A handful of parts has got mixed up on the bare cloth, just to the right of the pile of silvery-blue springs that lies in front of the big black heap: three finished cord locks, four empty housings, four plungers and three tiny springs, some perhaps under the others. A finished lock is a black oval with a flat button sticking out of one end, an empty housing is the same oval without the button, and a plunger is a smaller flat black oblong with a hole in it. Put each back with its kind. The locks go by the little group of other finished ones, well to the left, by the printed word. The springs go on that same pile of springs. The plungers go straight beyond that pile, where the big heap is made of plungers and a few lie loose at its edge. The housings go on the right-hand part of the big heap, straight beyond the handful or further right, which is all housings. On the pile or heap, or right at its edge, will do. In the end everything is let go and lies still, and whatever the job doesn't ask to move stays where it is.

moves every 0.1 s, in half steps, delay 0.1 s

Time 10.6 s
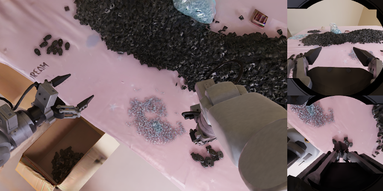C565 R538725320501600502596498526003e541578263 L457703354566526571573498432099e346680236

R410516547507508500498
R388526554507510500498
R376534558508508501498
R386538558510510500498e488564537
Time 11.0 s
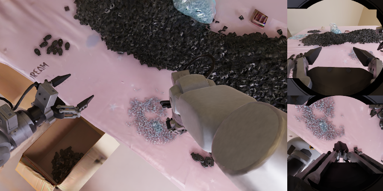C565 R521728330503600507598496519003e536582269 L457703354566526571573498432099e346680236

R421538542507508500498e506570521
R440536527504504505498
R478522514
R492508506
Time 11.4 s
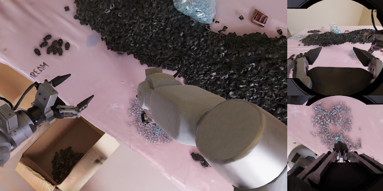C565 R507735337503599511599496514003e535592274 L457703354566526571573498432099e346680236

hold
hold
R500500503502500499514
R498500501502500499509
R497502500500500500506
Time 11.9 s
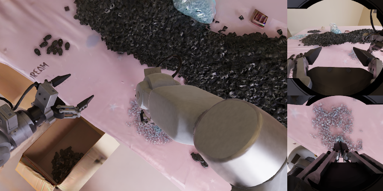C565 R507735338503599511599495514008e534593275 L457703354566526571573498432099e346680236

hold
hold
hold
R514484489498502501500
R527470480
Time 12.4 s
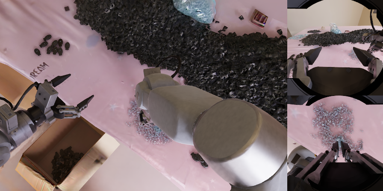C565 R506735337503599511599496514011e535592274 L457703354566526571573498432099e346680236

R566464455496508501510
R593470430493510500510e566474431
R613480418493512500507e571480422
R610486417491512502500
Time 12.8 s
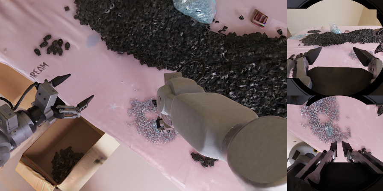C565 R521729327502600508600497508019e544587265 L457703354566526571573498432099e346680236

R608494417491510502500
R607498422493510500500
R579506438494508499500e511480472
R554512459497506500500e493482498
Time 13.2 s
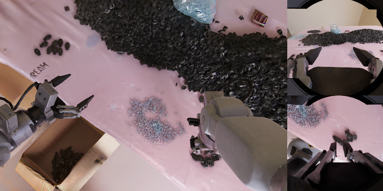C565 R541728312501600502600499501020e553584252 L457703354566526571573498432099e346680236

R527508480
R517502492
R505498504
R505498504
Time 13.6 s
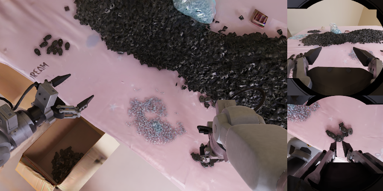C565 R546729308501600501600499500020e552582252 L457703354566526571573498432099e346680236

R504498502
R504498502
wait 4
R502506499
R503512500
R500516497e477494530
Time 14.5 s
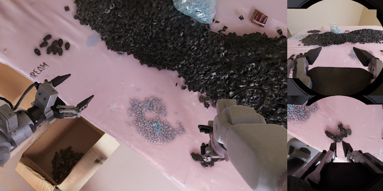C565 R547730309501600501600499500020e552582253 L457703354566526571573498432099e346680236

R498514497e471490534
R505512496
R503514498
R499514498
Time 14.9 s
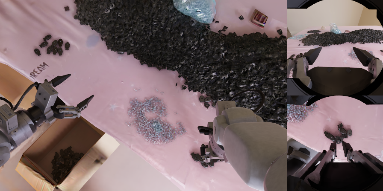C565 R547732309502600501600498500020e548581257 L457703354566526571573498432099e346680236

R498514497e486502518
R499508498498498501479e486498515
R499504496497498500479
R503502498499500498489
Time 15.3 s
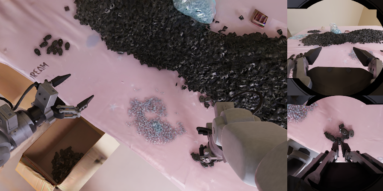C565 R546734309501600501600499501010e547582259 L457703354566526571573498432099e346680236

R499502496500500500493
R498502497500502500493
R496502495498502501493
R498492497
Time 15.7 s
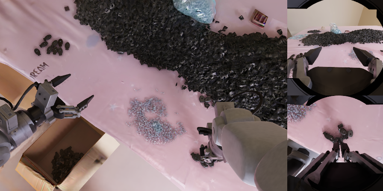C565 R547734309502600501600498501008e547582259 L457703354566526571573498432099e346680236

R500482500
R501468502
R500460500
R499464498
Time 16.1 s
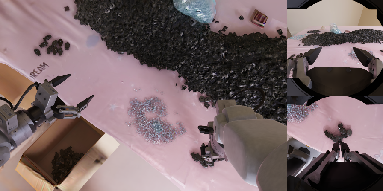C565 R547730308501600500600499501008e546579258 L457703354566526571573498432099e346680236

R499472498e486472498
R497486500e488482504
R500496500
hold
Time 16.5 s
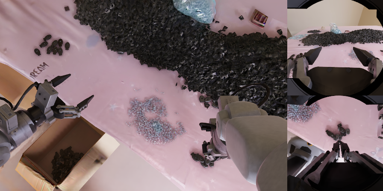C565 R547725308501600500600499500008e544575257 L457703354566526571573498432099e346680236

hold
R488498524506494501493
R477494550510488503493
R460496587518480504493
R454498615524476505493
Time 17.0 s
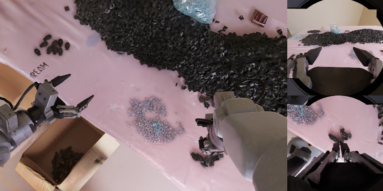C565 R543725315500600506600500506008e544576259 L457703354566526571573498432099e346680236

R445500624525474504493
R447502630527474502493e504546522
R446504628527474502493e509558518
R444504629528476504493
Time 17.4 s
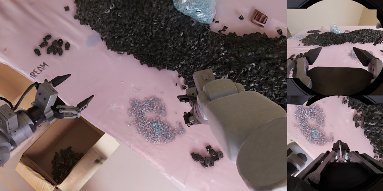C565 R533725339495597523597499526008e542583264 L457703354566526571573498432099e346680236

R446504631528476501493
R446506631529474498493e494572529
R449508628528476497493e498584524
R446508631529480498493
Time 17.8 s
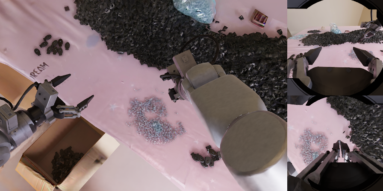C565 R521726365489591540590491544008e540595270 L457703354566526571573498432099e346680236

R448510627529478496493
R450514617526480495493e468590531
R474518585519488496493e484586515
R483516560513494500493
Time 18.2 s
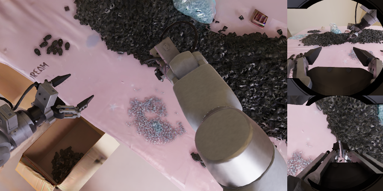C565 R510729387484583554581479555008e535610277 L457703354566526571573498432099e346680236

R493508530507496500514
R500500513502500499509
R505498504502502499506
R502498503e506508495
